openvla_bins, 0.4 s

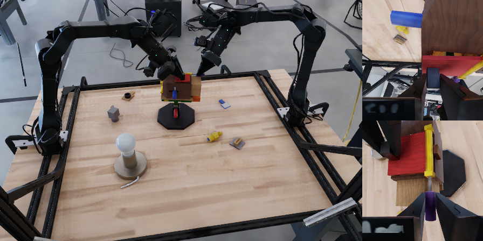R 70 -181 958, -55 78 29, 1 -34 94, 11. L 3 -164 910, 69 58 43, 1 -61 79, 14. Camera 726, 0 -73 -69

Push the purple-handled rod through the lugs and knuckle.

123 128 128 128 128 128 0 128 128 128 128 128 128 0
